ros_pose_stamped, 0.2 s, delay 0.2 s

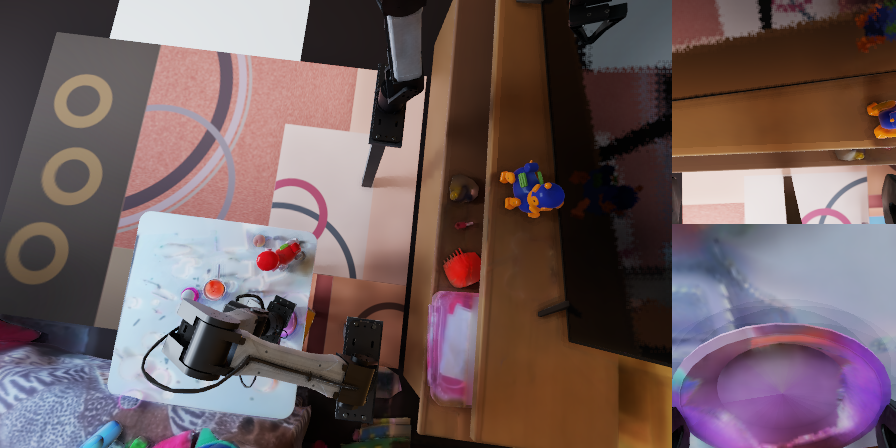R -216 -268 19, 16 -5 -99, 26 96 0, 90. L 274 347 592, 46 -3 -89, -1 -100 3, 98. Camera -74 -136 1091, -2 16 -99, 99 13 0
right_pose: {position: {x: -0.2163, y: -0.2678, z: 0.0186}, orientation: {x: 0.132, y: 0.988, z: -0.012, w: 0.081}}
right_gripper: {position: 0.0905}
left_pose: {position: {x: 0.2742, y: 0.3470, z: 0.5918}, orientation: {x: 0.971, y: -0.002, z: 0.237, w: 0.016}}
left_gripper: {position: 0.0982}

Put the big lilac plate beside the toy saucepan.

right_pose: {position: {x: -0.2429, y: -0.2620, z: 0.0682}, orientation: {x: 0.132, y: 0.990, z: -0.007, w: 0.042}}
right_gripper: {position: 0.0854}
left_pose: {position: {x: 0.2743, y: 0.3470, z: 0.5919}, orientation: {x: 0.971, y: -0.003, z: 0.238, w: 0.015}}
